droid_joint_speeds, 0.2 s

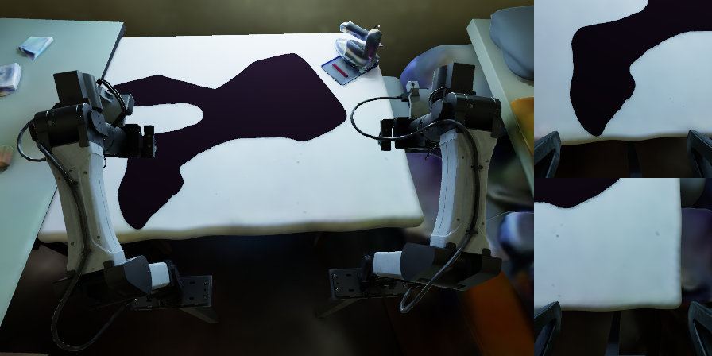R joints -13 77 98 -85 -5 -11, 268 -314 312, 45 -1 -89, -2 -100 0, 98. L joints 13 76 99 -85 7 12, 271 310 322, 48 -1 -88, -2 -100 0, 98. Camera -148 29 908, 48 -3 -88, -5 -100 1

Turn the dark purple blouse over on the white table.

[0.04, 0.03, -0.04, 0.06, 0.00, -0.10, 0.41, 0.00, 0.00, 0.00, 0.00, 0.00, 0.00, 0.00]
